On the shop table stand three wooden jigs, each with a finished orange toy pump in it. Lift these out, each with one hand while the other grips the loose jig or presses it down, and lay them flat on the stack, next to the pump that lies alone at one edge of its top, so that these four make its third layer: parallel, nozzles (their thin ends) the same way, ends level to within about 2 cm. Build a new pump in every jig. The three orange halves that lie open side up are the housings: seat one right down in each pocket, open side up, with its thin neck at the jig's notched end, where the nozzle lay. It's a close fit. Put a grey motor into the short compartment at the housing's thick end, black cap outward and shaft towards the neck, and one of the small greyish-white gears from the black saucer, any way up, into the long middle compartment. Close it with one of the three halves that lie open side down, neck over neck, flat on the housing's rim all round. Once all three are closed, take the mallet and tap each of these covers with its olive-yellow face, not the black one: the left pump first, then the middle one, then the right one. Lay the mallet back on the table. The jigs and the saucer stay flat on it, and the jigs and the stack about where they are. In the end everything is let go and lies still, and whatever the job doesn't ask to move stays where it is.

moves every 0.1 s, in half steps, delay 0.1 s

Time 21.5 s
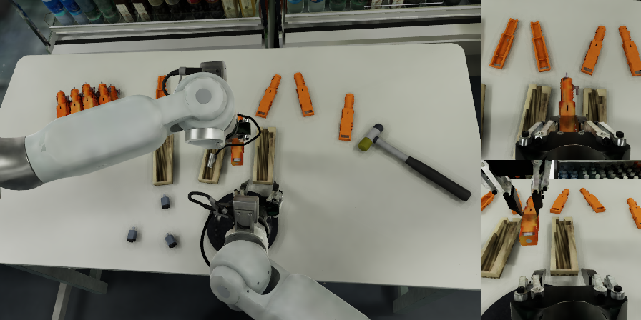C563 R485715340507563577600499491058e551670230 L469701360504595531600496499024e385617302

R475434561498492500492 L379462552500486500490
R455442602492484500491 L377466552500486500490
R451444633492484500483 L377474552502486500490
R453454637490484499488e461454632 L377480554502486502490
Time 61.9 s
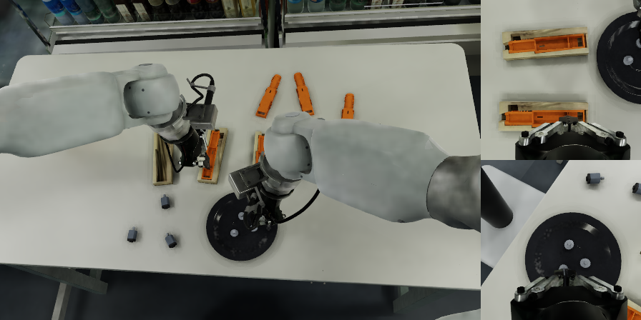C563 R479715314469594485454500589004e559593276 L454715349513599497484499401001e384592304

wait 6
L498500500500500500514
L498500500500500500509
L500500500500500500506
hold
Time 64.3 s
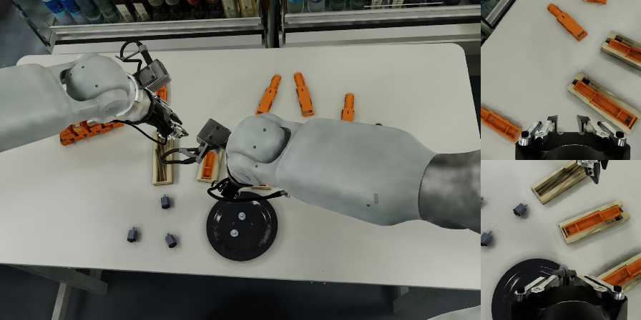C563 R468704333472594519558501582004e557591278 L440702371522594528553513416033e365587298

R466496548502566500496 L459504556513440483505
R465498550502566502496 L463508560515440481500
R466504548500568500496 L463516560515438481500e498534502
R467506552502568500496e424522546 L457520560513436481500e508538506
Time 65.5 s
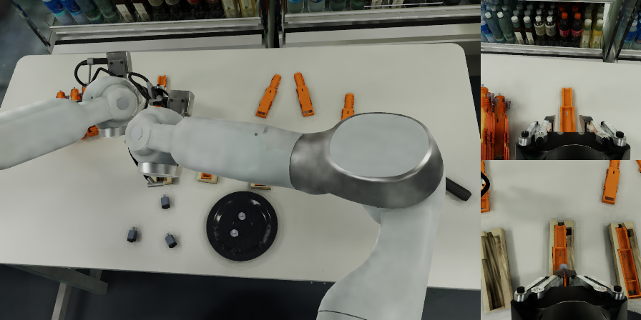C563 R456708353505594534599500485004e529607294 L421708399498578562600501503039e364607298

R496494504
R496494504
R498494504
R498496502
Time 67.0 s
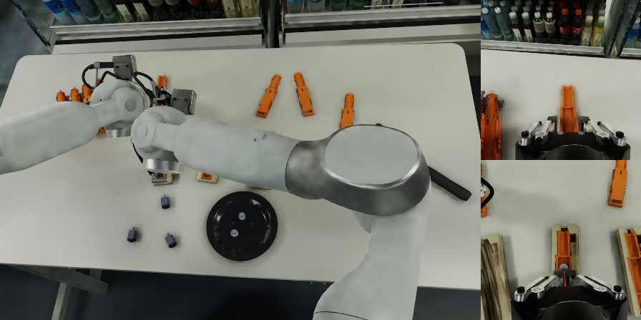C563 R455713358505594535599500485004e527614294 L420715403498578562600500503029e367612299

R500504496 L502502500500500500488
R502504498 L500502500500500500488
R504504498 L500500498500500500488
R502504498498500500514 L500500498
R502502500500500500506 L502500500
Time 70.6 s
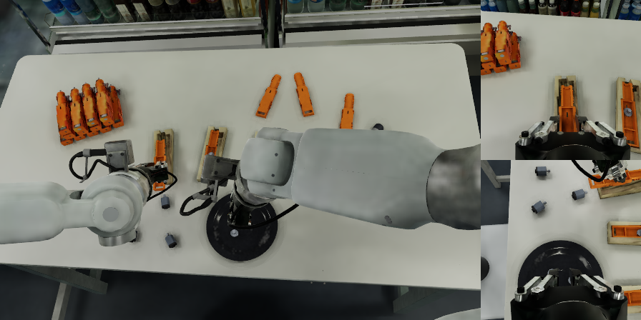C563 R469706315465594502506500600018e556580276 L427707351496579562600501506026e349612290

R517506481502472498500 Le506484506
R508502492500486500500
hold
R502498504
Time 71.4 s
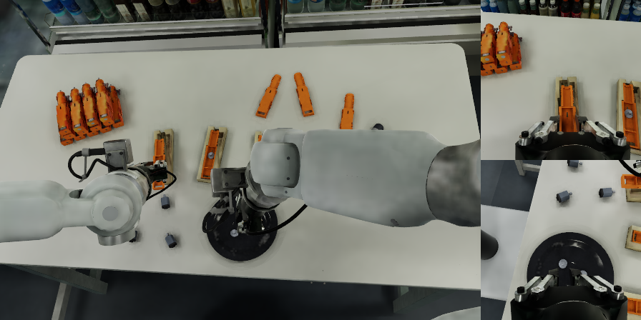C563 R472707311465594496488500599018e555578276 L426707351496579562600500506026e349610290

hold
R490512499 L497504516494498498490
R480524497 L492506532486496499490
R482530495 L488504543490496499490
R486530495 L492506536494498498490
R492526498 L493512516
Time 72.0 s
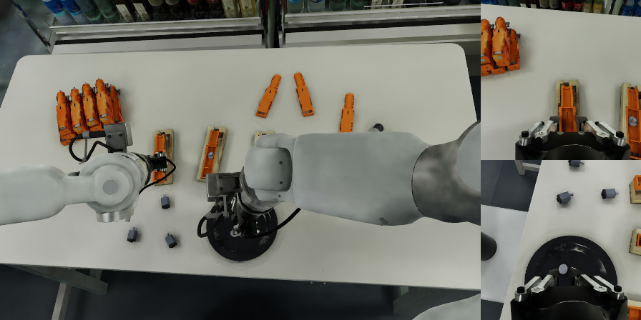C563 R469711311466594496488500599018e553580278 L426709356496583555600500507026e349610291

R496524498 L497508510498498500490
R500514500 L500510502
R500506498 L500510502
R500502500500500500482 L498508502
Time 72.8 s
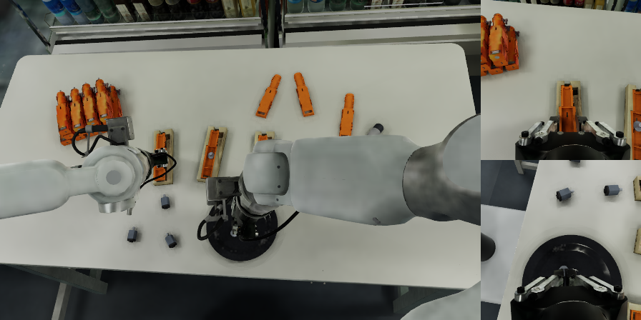C563 R468715311466594496488500599004e552582280 L425711358496584554600500508026e350611291

L498506502510500501490
L498512492508500502490
L498512492508500502490
L498508494
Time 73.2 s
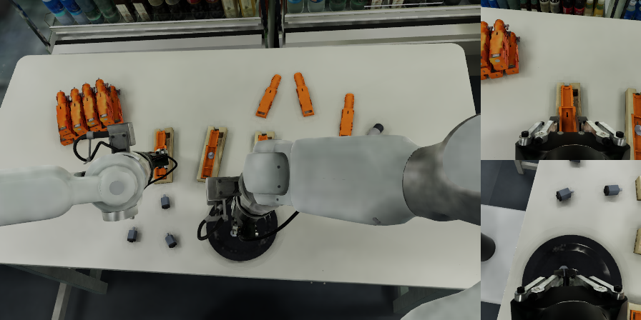C563 R468715311466594496488500599004e552582280 L425711359496580560600500508026e351612291

L498506494
hold
hold
hold
L498502498500500500514
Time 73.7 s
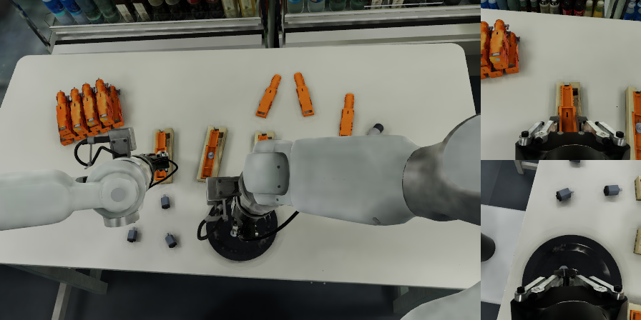C563 R468715311466594496488500599004e552582280 L425712359496579561600500507026e351612291

hold
hold
L500500500500498500492
L500500500500500500490
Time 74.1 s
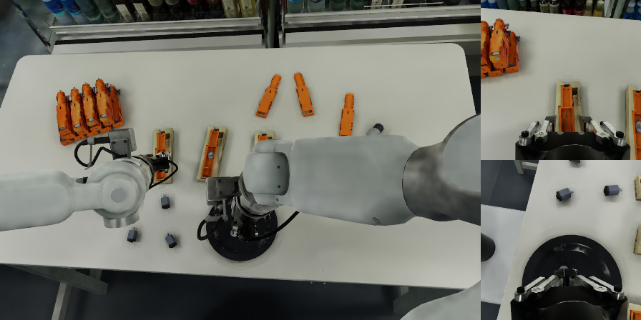C563 R468715311466594496488500599004e552582280 L425712359496579561600500508036e351612291

L500500500500500500493
hold
hold
hold
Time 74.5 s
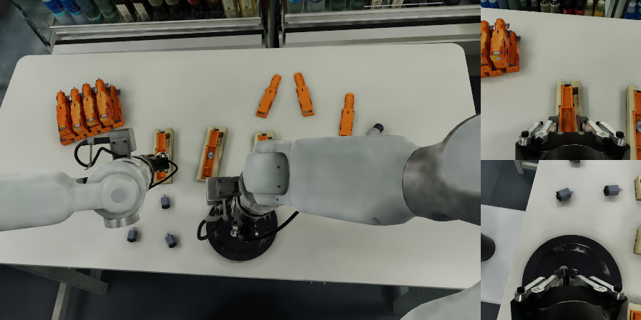C563 R468715311466594496488500599004e552582280 L425712358495579561600500508028e351612291

hold
L501480482
L504460462
L511456445500502500508
L513462435500502498508
L508480458500502498506
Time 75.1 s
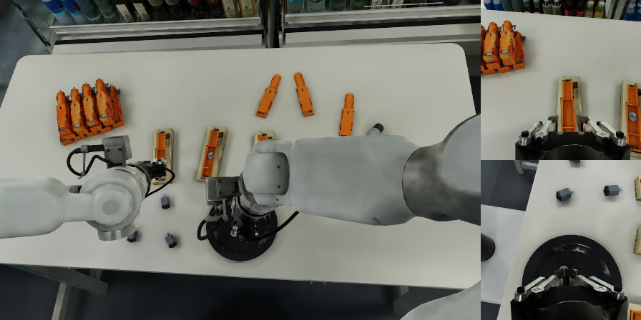C563 R468715311466594496488500599004e552582280 L425706350495580560600500508032e349610290

L505492486
L500496502
L498498502
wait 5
R500480502 L505498480492496498500
R502460504 L510496459484492499500
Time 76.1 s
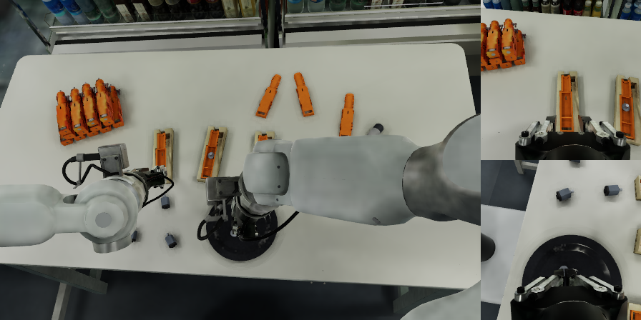C563 R468714311466594496488500599004e552582280 L426705346495580559600500508036e348609290

R507456524500528500496 L519500435472488495500
R510464540502552500496 L526510415464486494500
R514472543502560500496 L523512433472488493500
R514474543500562502496 L517518451480492495500e514496509
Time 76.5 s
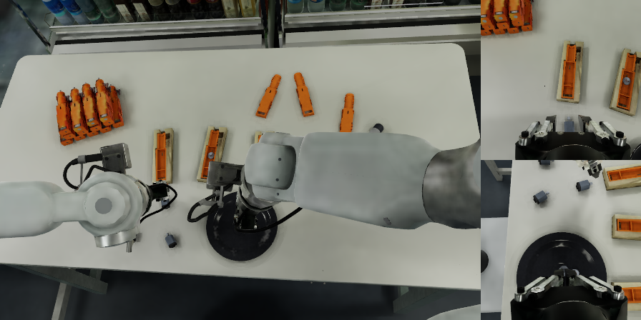C563 R471708317467594505514500599004e556581276 L429706331493591541598500518036e349609291

R514480543500562502496 L507514476490494499500e513486509
R514482543500562502496e508500494 L502502498
R512484543500562502496e496492502
R519486549502562500496
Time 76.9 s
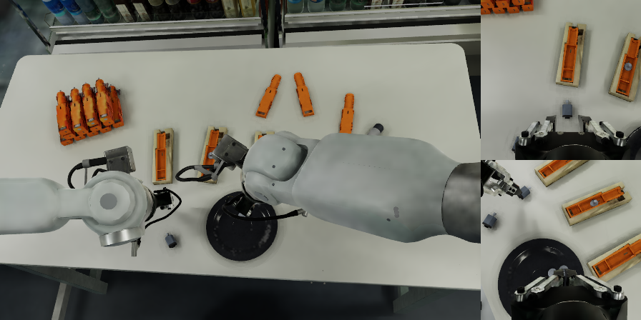C563 R475705327473594520559500581004e560584273 L430708327493594534598500521036e351608292

R515492549502562502496
R514498545500562502496e477498521 Le506482506
R514502547500562502496e467496528 Le506480506
R519502553502562500496
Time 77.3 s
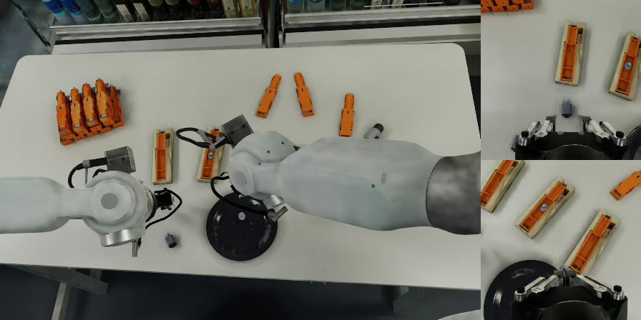C563 R480705336485594530589500545004e557585276 L430708326493594534598500521036e352607292

R519506551502560500496
R514508547500558500496
R510504538500544502496
R506500530502530502496e496538508
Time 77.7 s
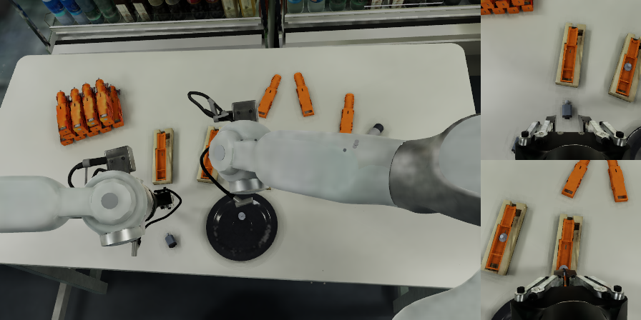C563 R484707345499594534600499504004e551588282 L430708327493594534598500521036e352606293

R503498514502516500496e506532502
R494498502
R498496502
R498494504
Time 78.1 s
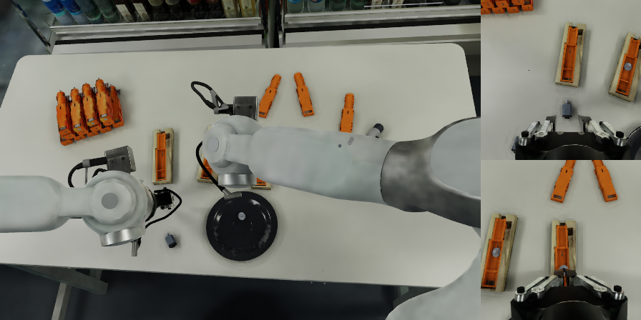C563 R485708348503594534600499494004e550593283 L430708327493594534598500521036e352606293

R498496502
R498496502
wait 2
R501506516 L499518512
R502514532 L495536524
R503524524 L493542518
R502528508e502538502 L494538506
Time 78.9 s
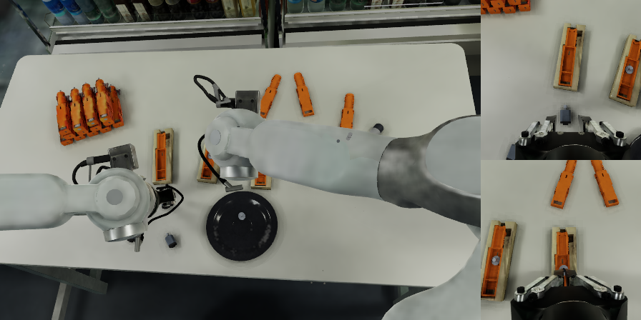C563 R485709352503594535600500493004e549594284 L430712330493594535598499521036e353607293

R500528500e506540498 L498522498
R498526496 L498510496
R500514498 L500502498500500500472
R500506500 L500502498500500500472
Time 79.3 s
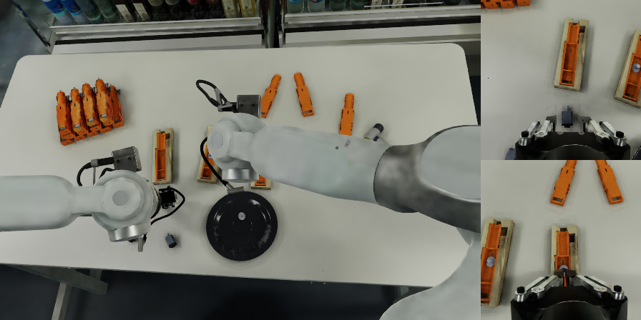C563 R485713352503594535600500493004e550599284 L430715330493594534598500521031e353609293

L500502498498500500482
L500500498498500500492
L500500500500500500492
L500500500500500500492
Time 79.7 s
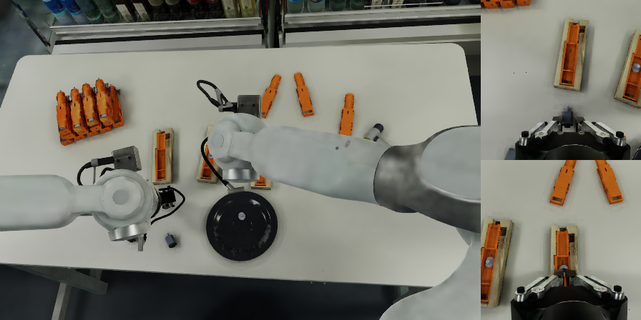C563 R485713352503594535600500493004e550600284 L430715330493594534598500521018e353609293

R500502498500500500514
R500500498500500500506
hold
hold
hold
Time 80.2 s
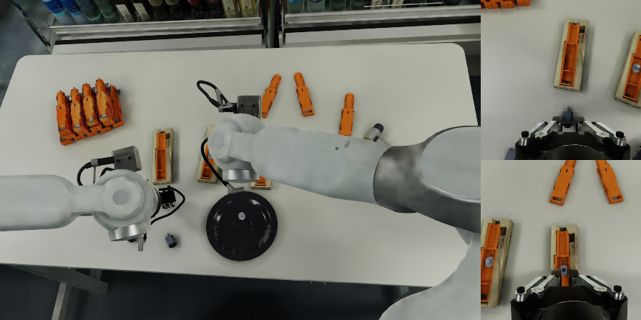C563 R485714352503594535600500493010e550600284 L430715330493594534598500521018e353609293

hold
R500484494
R499466488
R497458480
R495460474e525502481
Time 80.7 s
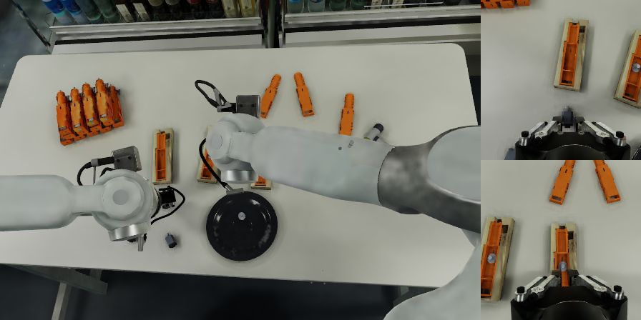C563 R485710350503594534600499493010e551598283 L430715330493594534598500521018e353609293

R495478480e519510487
R494494492
hold
hold
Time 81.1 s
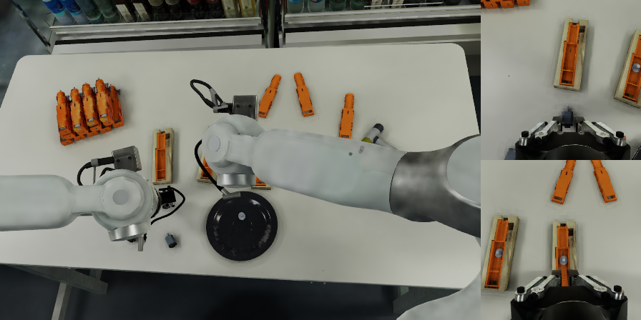C563 R484706348503594535600500493010e554598281 L430715330493594534598500521018e353609293

hold
R525494513504502500506 L502480500
R547486526508504500506 L504460500
R587476548514508499520 L549446509502508500490
R612468566520508497517 L589446515502514498490
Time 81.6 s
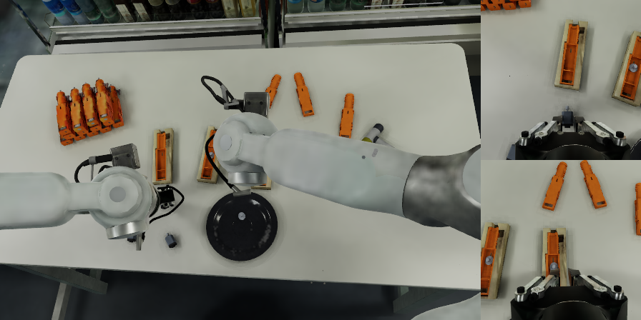C563 R491704351503592539600500491017e557599278 L431712329492594533598501521018e355608294

R632482573522510495519e555520445 L619454518504518498490
R632498573522512497511e547534449 L623460520504518500490
R628526565520512499506 L629478517502518500490e598522529
R626538566520510497500 L627492521502516500490e597534523
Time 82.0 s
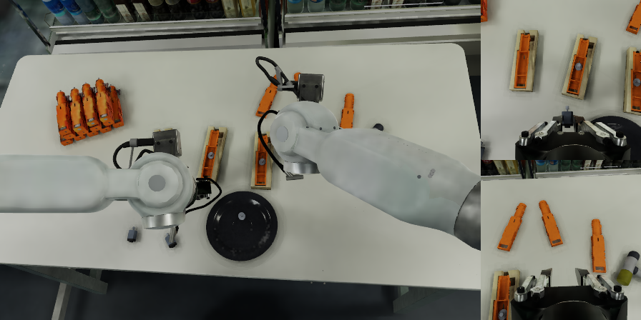C563 R516702366508584553599500485038e567601268 L454704331497594534600500507018e371607301

R601538549514510497500 L621514516500516498490
R578530534508508498500 L613522514500516498490
R537514518e504520494 L583520514500510500490
R516504505e504516494 L559514511502506500490e552526499
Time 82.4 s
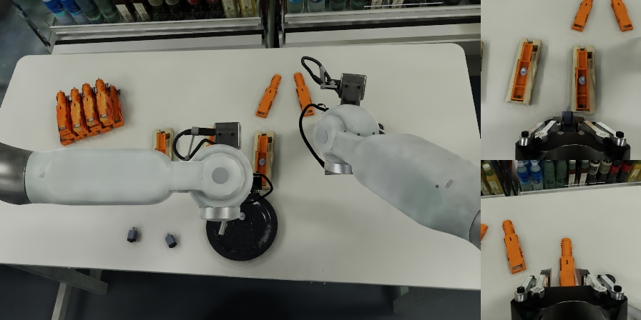C563 R534707376512579560598500481038e569605265 L478706334502594534600500495018e389612304

L529506511e522520497
L508502502
hold
hold
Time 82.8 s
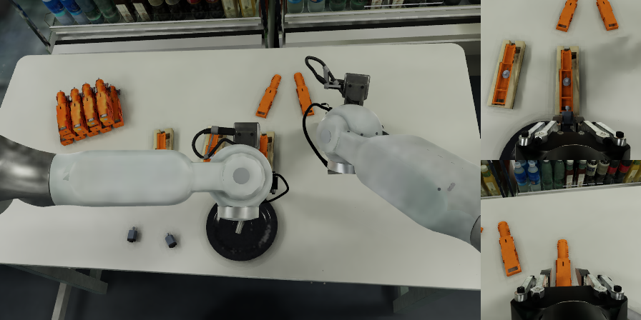C563 R534708376512579560598500480038e570607265 L484707335503594535600500493018e395615304

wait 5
R503518514 L501502522
R505536526 L502504540
R503540518 L500514534
R504536508 L501524516
R500520502 L500528502
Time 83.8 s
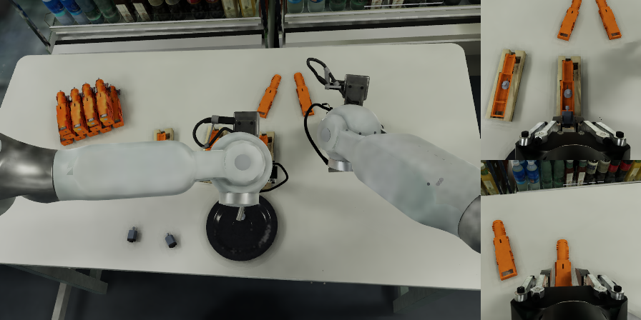C563 R535714379512579560598500480038e567609267 L484709341503594535600499494018e395616304

R498508500 L500526498e502524496
R498500502502500500473 L500514500e500520496
R498500502502500500473 L502506496
R496500500500500500481
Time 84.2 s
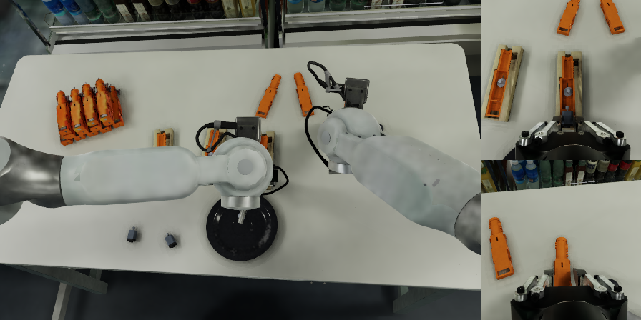C563 R536715379513579561598500480027e567610268 L484713341503594535600500493018e396619303

R496500500500498500489
R498500500500498502489
R500500500500500500489
L500500500500500500514
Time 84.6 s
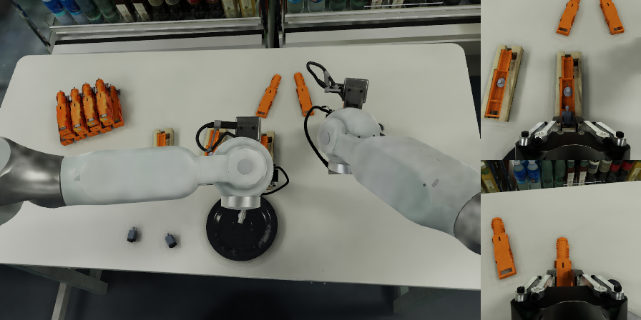C563 R535715380512578561598500480023e567610268 L484713341503594535600500493018e396619303

L500500500500500500510
L500500500500500500506
hold
hold
